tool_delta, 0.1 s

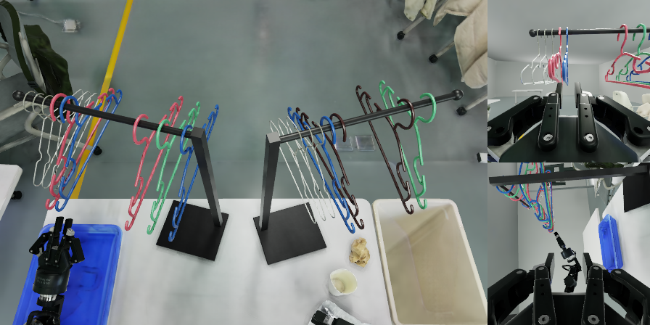R 159 880 71, -86 5 51, 0 100 -9, 39. L -451 820 282, 19 -41 89, 98 0 -21, 21. Camera 1223, -1 88 48, 100 1 0

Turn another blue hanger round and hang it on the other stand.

R500500500500500500501 L502498502500501500501
